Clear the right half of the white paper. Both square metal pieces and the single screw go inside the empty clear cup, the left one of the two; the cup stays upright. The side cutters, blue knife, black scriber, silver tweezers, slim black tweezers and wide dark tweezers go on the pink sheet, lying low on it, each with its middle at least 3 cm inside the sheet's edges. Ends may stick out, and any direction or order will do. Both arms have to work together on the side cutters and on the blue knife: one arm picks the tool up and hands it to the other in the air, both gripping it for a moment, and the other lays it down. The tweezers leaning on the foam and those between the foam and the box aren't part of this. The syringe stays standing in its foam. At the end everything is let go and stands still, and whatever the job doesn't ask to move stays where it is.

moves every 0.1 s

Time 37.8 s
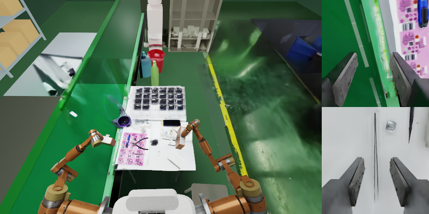C551 R529798391475597504517500599024e598769335 L397780383505598520597500476030e335754328

hold
R497507500
R494515499
R494517499500499500500
R495518500
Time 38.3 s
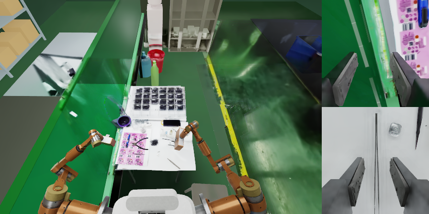C551 R527804392474597504516500599024e598770334 L397780383505598520597500476030e335754328

R498512501
R500506500
R500503500
R500503500
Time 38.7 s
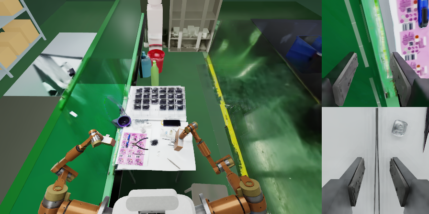C551 R527806392475597504516500599024e598771333 L397780383505598520597500476030e335754328

R500503500
R500502500
R500501500500500500476
R500501500500500500476
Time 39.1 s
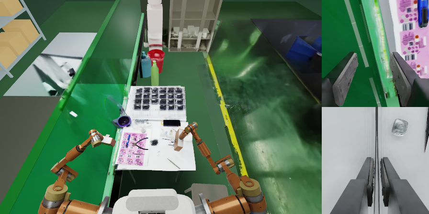C551 R527807392474597504516500599005e598771332 L397780383505598520597500476030e335754328

R500500500500500500495
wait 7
R501493500
R503485499
R496472497
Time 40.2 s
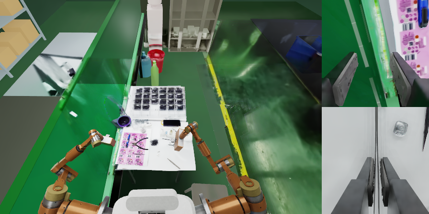C551 R527803391475597504516500599005e596770333 L397780383505598520597500476030e335754328

R487460496
R464474495501499501496
R444490493501498501496
R438497492500498501496
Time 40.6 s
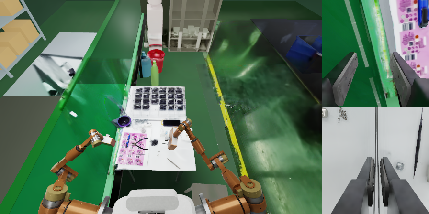C551 R510794388474596504515500599005e585766338 L397780383505598520597500476030e335754328

R438500492500498501496
R437499492501498502496
R437499491
R437499491500498501496
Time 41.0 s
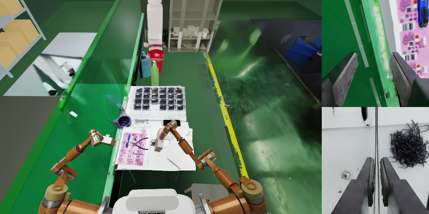C551 R484794385472596504513500599005e566762338 L397780383505598520597500476030e335754328

R437499491500497501496
R437499492
R437499492500498501496
R447511491
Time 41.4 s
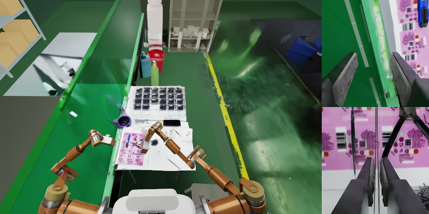C551 R458795381470595503510500600005e549754337 L397780383505598520597500476030e335754328

R460524494500499501496
R478523497
R494519498
R499512500
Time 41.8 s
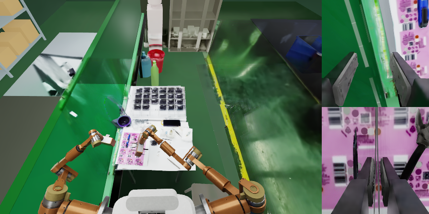C551 R449803380469595503509500600005e542751335 L397780383505598520597500476030e335754328

R500507500e505501504
R500502500e505500505
R500501499
hold
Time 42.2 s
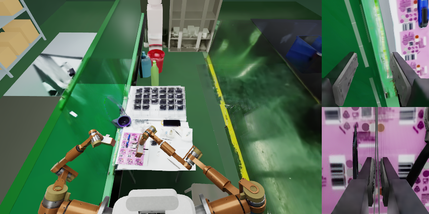C551 R450805379470595502509500600005e543752336 L397780383505598520597500476030e335754328

hold
hold
R500499498501499501514
R500499497501499501507
hold
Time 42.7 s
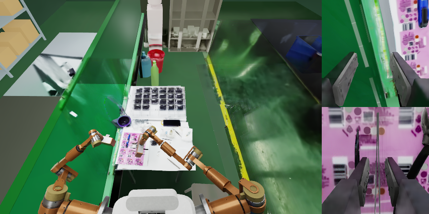C551 R449804379468595503508499600013e544752335 L397780383505598520597500476030e335754328

hold
hold
hold
hold
R500491500
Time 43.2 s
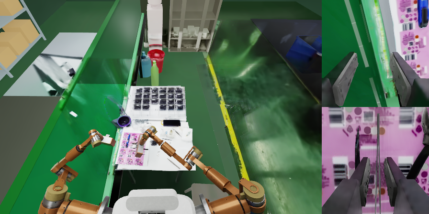C551 R449804378469595503508499600013e544752336 L397780383505598520597500476030e335754328

R500483500
R513472496500503500500
R525463491500506500500
R544478485500510499511
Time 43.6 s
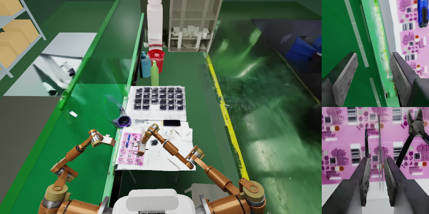C551 R457792376469595505515499599016e549755336 L397780383505598520597500476030e335754328

R557496481500514499511
R564504478499515498500e548534487
R563503478500514498500e548528488
R563502479500514498500
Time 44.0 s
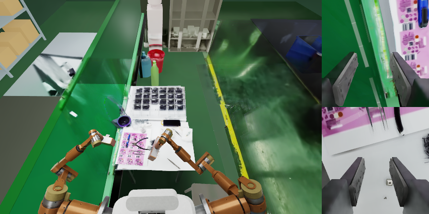C551 R483791367473596512536499593023e567768331 L397780383505598520597500476030e335754328

R562502478499515499500
R562503477499515499500
R563502478500515499500
R556506481499514499500
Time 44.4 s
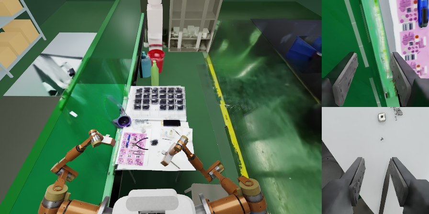C551 R509792359477596516556499583023e584777321 L397780383505598520597500476030e335754328

R553511482499513498500e538514475
R530516490500507499500
R509520498
R501511500
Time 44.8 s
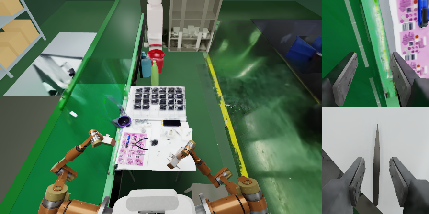C551 R520798356480596518563499577023e594781314 L397780383505598520597500476030e335754328

R501502500
hold
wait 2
R501508502499502500500
R502515504
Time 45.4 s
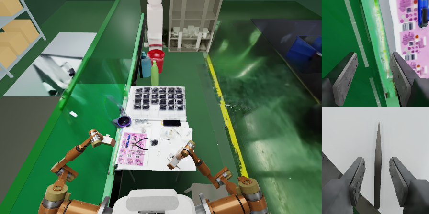C551 R520800356480596518564499577023e594781313 L397780383505598520597500476030e335754328

R500517504
R498516503
R498511501
R500506500
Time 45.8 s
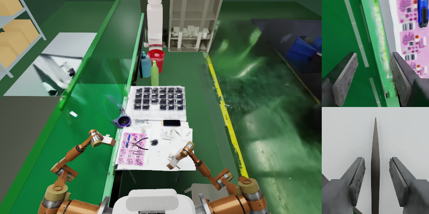C551 R520806357480596518565500576023e596782311 L397780383505598520597500476030e335754328

R500504500
R500503500
R500502500
R500502500
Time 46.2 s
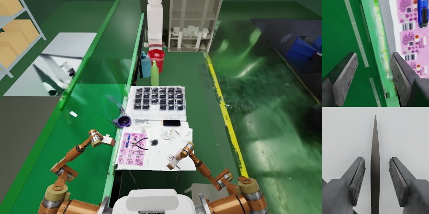C551 R520807357480596517565500576023e596783310 L397780383505598520597500476030e335754328

hold
hold
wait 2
R500500500500501500477
R500501500500501500477
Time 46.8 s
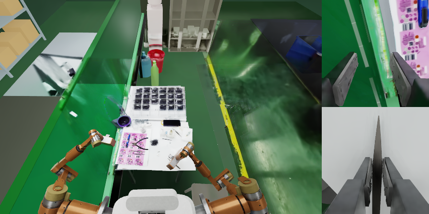C551 R520807357480596518565500576008e596783310 L397780383505598520597500476030e335754328

R502501500500501500492
R502499500500500500493
R501499500500500500492
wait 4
R501491499
R503482497
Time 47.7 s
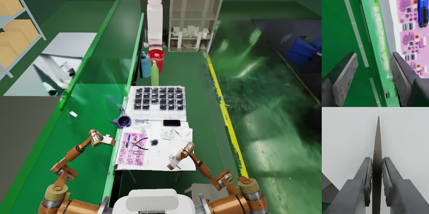C551 R521806357480597517565499576008e596783310 L397780383505598520597500476030e335754328

R488470499500496500493
R474461500500492500493
R451474507501488501493
R436492512501485501493
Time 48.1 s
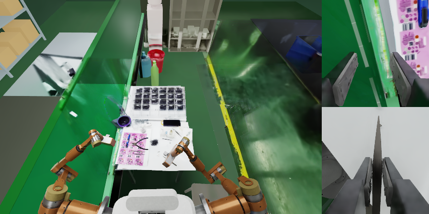C551 R510794358478596515557500582008e585778320 L397780383505598520597500476030e335754328

R431498512500484500493
R431498512500484500493
R433498512500485500492
R432498512500485500493
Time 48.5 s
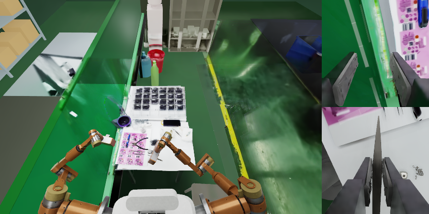C551 R478794363476597509533499594008e563767330 L397780383505598520597500476030e335754328

R431498511500484500493e455464523
R431498511500484500493e454459521
R441509511500486500493
R452522510500489500493
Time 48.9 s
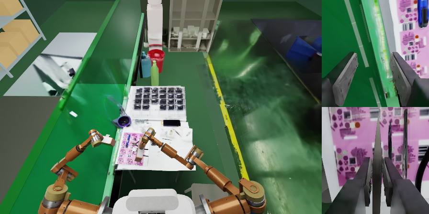C551 R451797367474596503511500599008e546753336 L397780383505598520597500476030e335754328

R472525505500494500493
R493523499
R499514499
R500507500
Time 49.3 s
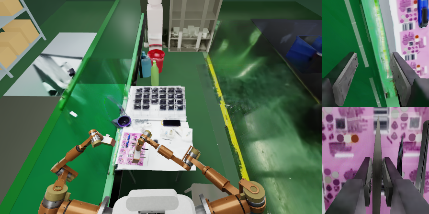C551 R446805367474597502508500600008e542751335 L397780383505598520597500476030e335754328

R500502500
hold
hold
hold
R499501500500501500514
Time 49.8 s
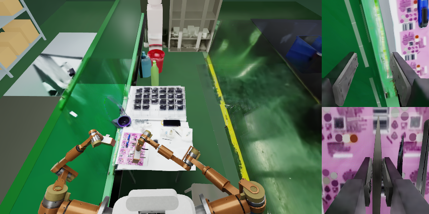C551 R446805367474597502508500600012e542752335 L397780383505598520597500476030e335754328

R499502500500501500506
hold
hold
hold
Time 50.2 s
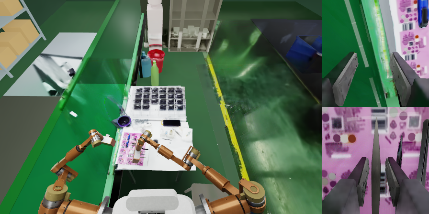C551 R446806368474596502508500600015e542751335 L397780383505598520597500476030e335754328

hold
R500492500
R500483500
R510471507500500499500
R521462514500501498500
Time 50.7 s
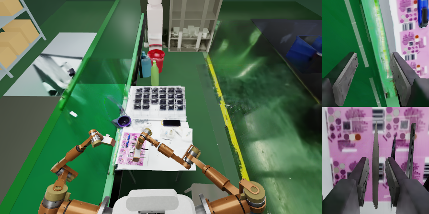C551 R447799368475597502508500600015e542750336 L397780383505598520597500476030e335754328

R537476524500502496506
R551493531500503494506
R556499535500504493500
R557500534499503493500
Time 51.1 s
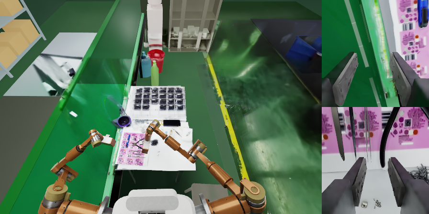C551 R467792381483598503512499599020e551748345 L397780383505598520597500476030e335754328

R556500534499503494495
R556500534499503494495e525500511
R557500535499503493500e523499510
R556501534499504493500
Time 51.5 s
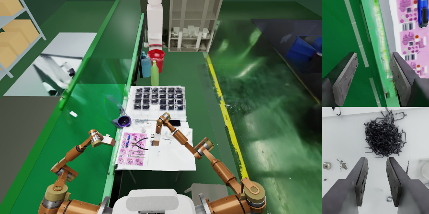C551 R493793397494600502517499599017e563747351 L397780383505598520597500476030e335754328

R551505531499503494500
R547510528499503495500
R527514516499502497500
R509518505e498509492
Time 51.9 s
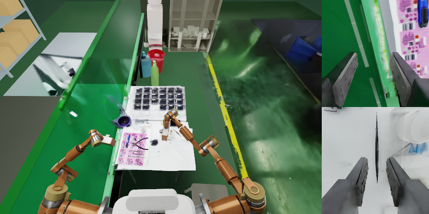C551 R509797407500600501520499598017e571746355 L397780383505598520597500476030e335754328

R501511500e495508492
R500503498
hold
hold
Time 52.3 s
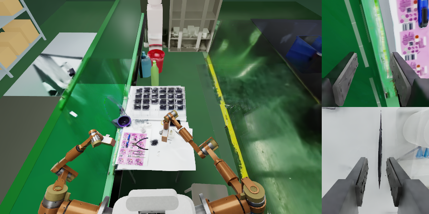C551 R509799406500600501520499598017e570748353 L397780383505598520597500476030e335754328

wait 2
R500508501
R501515502
R501517501
R500518500
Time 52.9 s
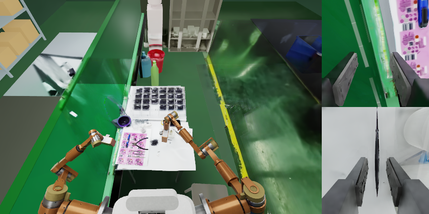C551 R509804407500600501520499598017e570750352 L397780383505598520597500476030e335754328

R500512500
R500506499e495505494
R500503499e495505494
R499503499
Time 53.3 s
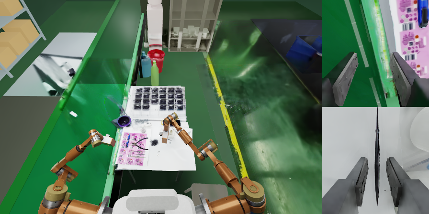C551 R509807407500600501520499598017e569751350 L397780383505598520597500476030e335754328

R500503500
R500502500
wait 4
R500502500
R500503500
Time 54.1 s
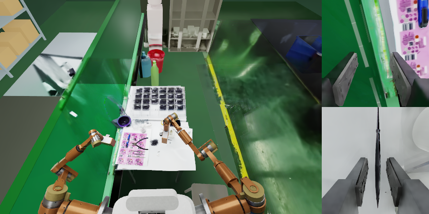C551 R509808407500600501520500598017e569751350 L397780383505598520597500476030e335754328

R500502500500500500483
R500501500500500500483
R502503500
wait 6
R500492500
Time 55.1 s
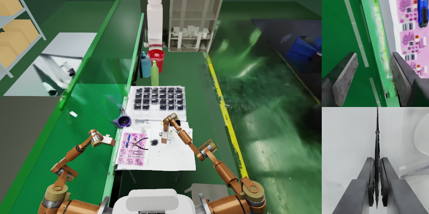C551 R508808407499600500520500598004e568751350 L397780383505598520597500476030e335754328

R500483500
R490469492500499501497
R479458485
R463473474501498502497
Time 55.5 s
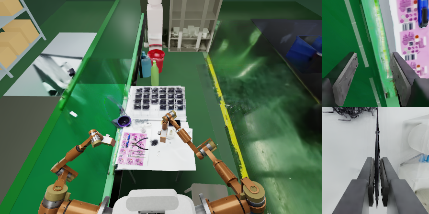C551 R503796402499600501519499598004e565749350 L397780383505598520597500476030e335754328

R449490464501497503497
R444499459500497504497e464508477
R445500459501497503497e464506477
R444500458501496503497
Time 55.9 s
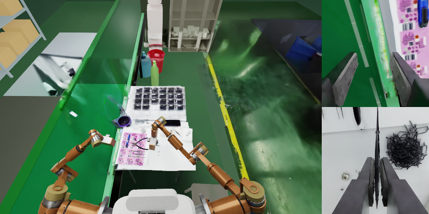C551 R483794387495600501516500599004e553751343 L397780383505598520597500476030e335754328

R445500459500496503497
R445500460500497503497
R446499461500497503497
R451509464500497503497
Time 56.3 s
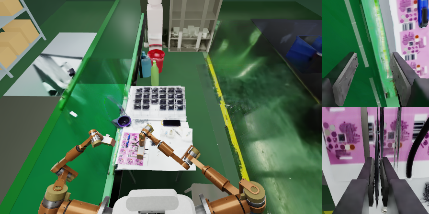C551 R457795368489599501510500599004e539748336 L397780383505598520597500476030e335754328

R457519469501497503497
R477522484
R496522497
R500514500
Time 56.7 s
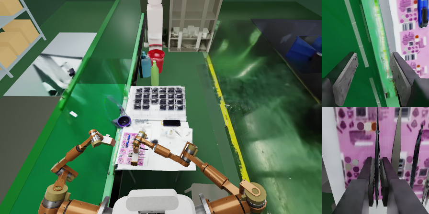C551 R449803361487599502508499600004e538745339 L397780383505598520597500476030e335754328

R500507500
R500502499
hold
hold
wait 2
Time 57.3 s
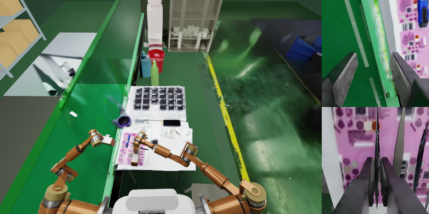C551 R448804361487599502508499600004e538745338 L397780383505598520597500476030e335754328

R500500500500500500514
R500500501500500500507
hold
hold
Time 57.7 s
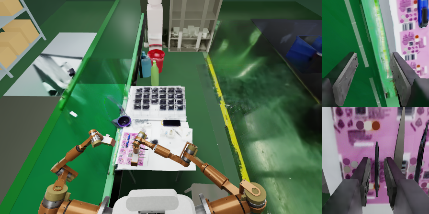C551 R448804361487599502508499600012e538745339 L397780383505598520597500476030e336754328

hold
hold
R500492500 L508501498
R500484499 L516502497
R510470500500502500500 L535505494500502500500
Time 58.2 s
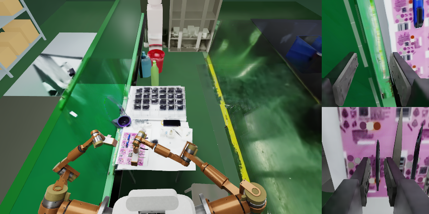C551 R449800361488599502509499600012e540745340 L401780382504598520597500476030e340755329

R521459501500503501500 L550507492499503500500
R541470503500506502500 L560508491499504500505
R557485503500508502500e544531500 L563508491499504500505e559515512
R565494504500509501500e548535494 L565508490499504500500e562514509
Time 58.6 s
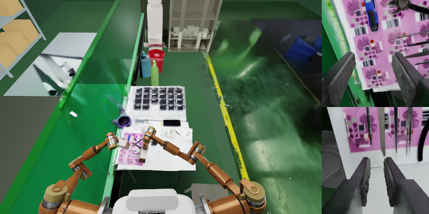C551 R468788362485599503518499598012e553751343 L426784378506598518596500470034e360760335

R564495503500510502500 L567508489498504500500
R563496503500510502500 L564508490499504500492
R564495503501509502500 L563508490499504500492
R564495502501509502500 L565508489499504501500
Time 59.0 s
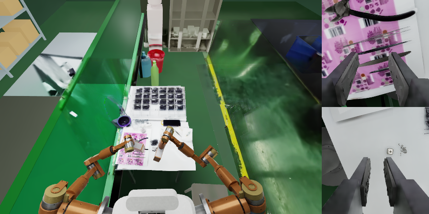C551 R495786364482598507532499595012e574762341 L454788374506599515594500465027e383761339

R564496503501510502500 L564508490499504501500e554496502
R563496503501510502500e545518484 L564508490499504500500e552493501
R564495504501510501500e544515483 L563509490499504500500
R563494503501509502500 L557513491499503501500
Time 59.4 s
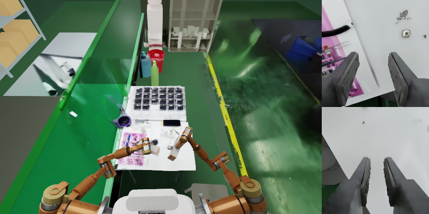C551 R518783365481598510543499590012e592768337 L478791371506599514592500460027e402758340

R565495502501509502500 L553516492499503500500
R564496503501510501500 L530517497e515489506
R564495503501510501500 L510517500e498491509
R560495502501509502500 L500510503
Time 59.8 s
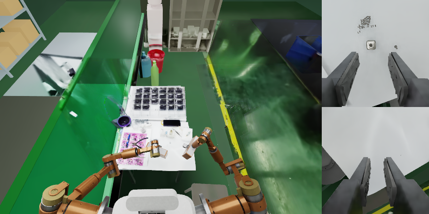C551 R548781367480597515557499582012e615770329 L492799369506599513590500457027e410754341

R556496501501508501500 L500503501
R540497501500506501500
R525498501500504501500 Le495488513
R511499500 Le495488513
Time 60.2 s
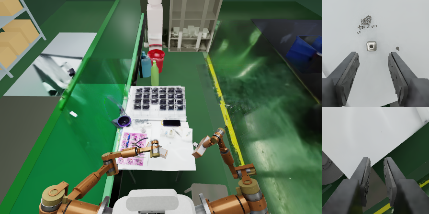C551 R563779368480596517564500577012e627769324 L492800370506599513591500458027e409753343

R503501499e498502497 L499499503
hold
hold
hold
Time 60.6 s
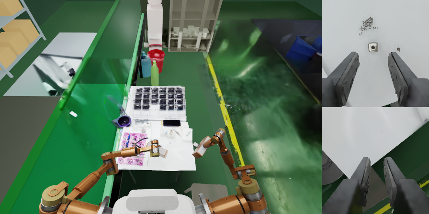C551 R564780367479596517564500577012e627770323 L492799370506599513591500457027e409752344

hold
hold
hold
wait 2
L500507502
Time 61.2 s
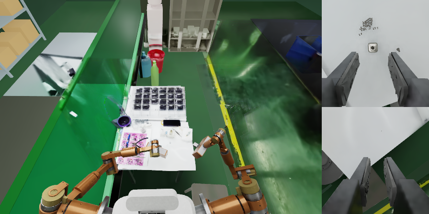C551 R564780367479596517564500577012e627770323 L492799370506599513591500458027e409752344

L501514504
L501517504
L501517503e497495505
L500511501e496492508
